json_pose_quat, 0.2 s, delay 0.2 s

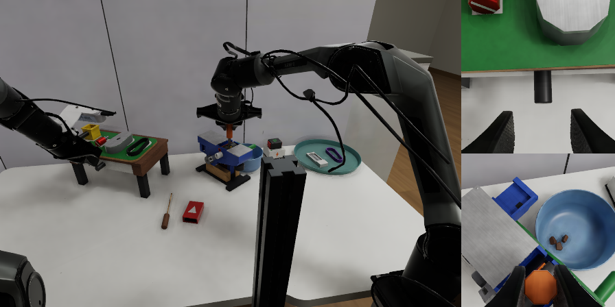R 464 -55 185, 62 -12 -77, -20 -98 0, 17. L 425 319 136, 50 -25 -83, -45 -89 -1, 35. Camera -224 70 498, 85 -16 -50, -18 -98 0
{"right": {"position": [0.464, -0.055, 0.185], "rotation": [0.032, 0.937, -0.093, 0.335], "gripper": 0.017}, "left": {"position": [0.425, 0.319, 0.136], "rotation": [0.066, 0.929, -0.223, 0.287], "gripper": 0.035}}

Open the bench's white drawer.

{"right": {"position": [0.463, -0.055, 0.179], "rotation": [0.033, 0.939, -0.095, 0.329], "gripper": 0.000}, "left": {"gripper": 0.036}}
